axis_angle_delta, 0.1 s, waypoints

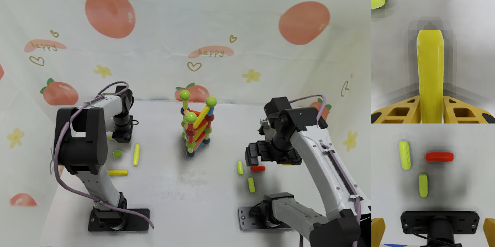R 143 -235 152, -1 0 -100, 1 -100 0, 93. L 313 271 22, 1 16 -99, 100 0 1, 17. Camera -124 20 829, 52 0 -85, -1 -100 -1

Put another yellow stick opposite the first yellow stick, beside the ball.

right position: 0.0 0.0 0.0; rotation: -0.85 -0.17 -0.50 0.3; gripper: 9.3
left position: -0.6 0.2 -0.9; rotation: 0.16 0.99 0.03 1.9; gripper: 1.1
